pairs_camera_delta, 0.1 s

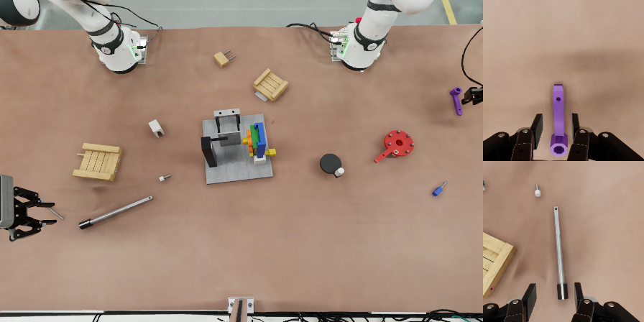R -546 150 729, 39 19 90, 32 89 -33, 48. L 887 -231 990, 3 18 98, -100 -6 4, 38. Camera 932, -2 -34 -94

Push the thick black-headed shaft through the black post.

R: position x=-12 y=+20 z=+25 rotation rx=-1.0 ry=-1.6 rz=-2.6 grip=+1 | L: position x=+0 y=+0 z=+0 grip=-1
